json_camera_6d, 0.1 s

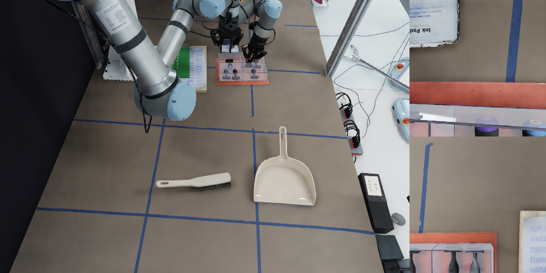R 91 -378 1234, -1 57 82, -100 2 -3, 38. L 226 -381 1443, -22 56 80, 98 11 19, 14. Camera 1000, 1 -57 -82
{"right": {"position": [0.091, -0.378, 1.234], "rotation": [0.030, 0.823, -0.568, -0.999, 0.019, -0.026], "gripper": 0.038}, "left": {"position": [0.226, -0.381, 1.443], "rotation": [-0.022, -0.823, 0.568, 0.976, 0.106, 0.191], "gripper": 0.014}}

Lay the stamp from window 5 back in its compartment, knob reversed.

{"right": {"position": [0.091, -0.378, 1.234], "rotation": [0.031, 0.822, -0.568, -0.999, 0.020, -0.025], "gripper": 0.038}, "left": {"position": [0.223, -0.377, 1.447], "rotation": [-0.022, -0.826, 0.563, 0.976, 0.105, 0.192], "gripper": 0.027}}
